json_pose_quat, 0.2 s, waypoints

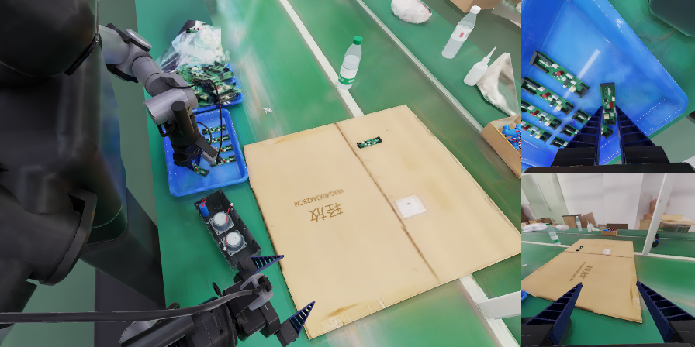R 342 -311 212, 93 26 -24, 27 -96 -1, 103. L 185 165 20, 5 -5 -100, -75 -67 0, 25. Camera 235 -424 814, 16 53 -84, 96 -29 0
{"right": {"position": [0.342, -0.311, 0.212], "rotation": [0.088, -0.782, -0.104, -0.608], "gripper": 0.103}, "left": {"position": [0.185, 0.165, 0.020], "rotation": [0.015, 0.912, -0.408, 0.032], "gripper": 0.025}}

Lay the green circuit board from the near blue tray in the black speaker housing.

{"left": {"position": [0.184, 0.165, 0.054], "rotation": [0.014, 0.912, -0.409, 0.029], "gripper": 0.000}}
